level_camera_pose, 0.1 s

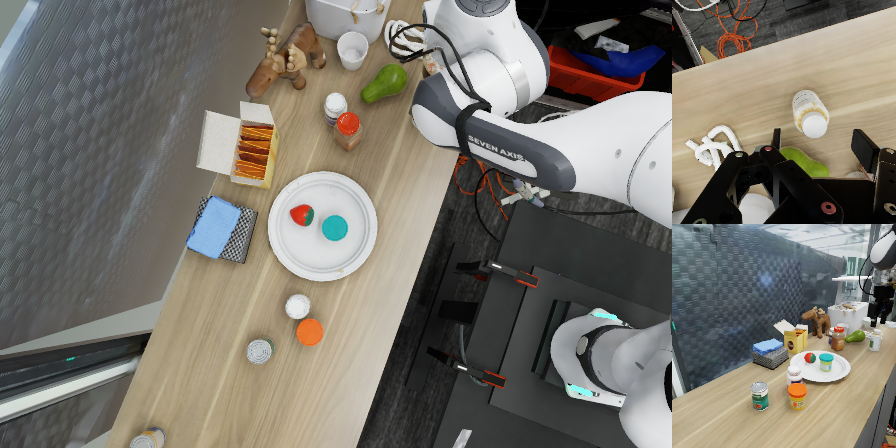R 171 919 360, 0 100 0, -60 0 -80, 70. Camera 1040, -1 99 13, 100 1 0
R543730340500600500440500420070

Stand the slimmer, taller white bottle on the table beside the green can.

R543733340500600500440500420069
